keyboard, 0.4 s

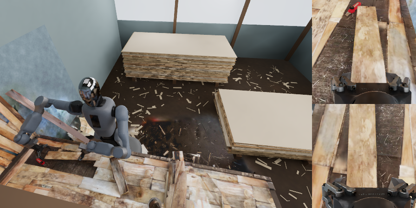R -1079 1403 712, 30 95 -1, -6 0 -100, 103. L -778 1436 713, -67 74 6, 5 -4 100, 82. Camera 1481, 0 70 71, 100 0 0

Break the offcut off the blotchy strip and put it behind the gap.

R> d1 w10 l1 L> x13
